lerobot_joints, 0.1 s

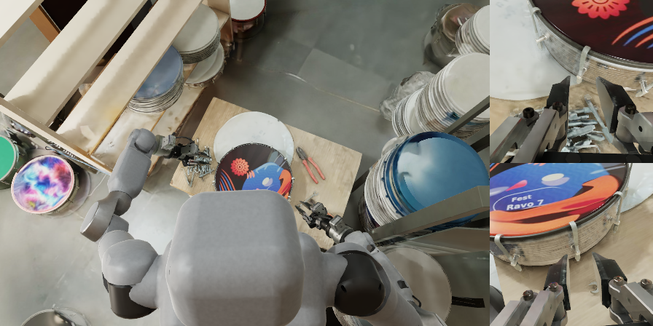R joints -99 50 21 94 15 8 -20, 276 -212 91, 60 54 -59, 67 -74 0, 25. L joints 31 -60 9 -51 -1 -16 71, 466 148 98, -1 -73 -68, -100 3 -1, 26. Camera -1 -15 1415, 33 1 -95, -2 -100 -2
{"right_j1.pos": -99.4, "right_j2.pos": 50.4, "right_j3.pos": 21.3, "right_j4.pos": 94.5, "right_j5.pos": 15.1, "right_j6.pos": 8.2, "right_j7.pos": -20.3, "right_grip.pos": 28, "left_j1.pos": 30.9, "left_j2.pos": -59.9, "left_j3.pos": 8.5, "left_j4.pos": -51.1, "left_j5.pos": -1.0, "left_j6.pos": -16.4, "left_j7.pos": 70.6, "left_grip.pos": 30}

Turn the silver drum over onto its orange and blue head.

{"right_j1.pos": -95.9, "right_j2.pos": 52.4, "right_j3.pos": 19.1, "right_j4.pos": 92.4, "right_j5.pos": 13.6, "right_j6.pos": 7.3, "right_j7.pos": -20.1, "right_grip.pos": 21, "left_j1.pos": 31.4, "left_j2.pos": -61.8, "left_j3.pos": 8.6, "left_j4.pos": -48.2, "left_j5.pos": -1.4, "left_j6.pos": -18.1, "left_j7.pos": 69.3, "left_grip.pos": 20}
